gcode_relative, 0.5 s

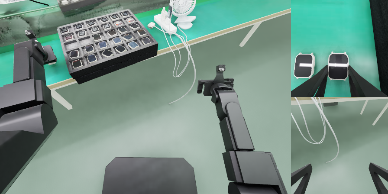R 602 -290 -85, 85 -12 -52, -5 -99 14, 99. L 697 509 -41, 52 26 -81, 44 -90 -1, 37. Base. Camera 217 25 428, 50 1 -87, 1 -100 0

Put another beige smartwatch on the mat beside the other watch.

T2 G91 G1 X-1.7 Y1.0 Z-8.7 A0.0 B0.1 C0.1 S51.5
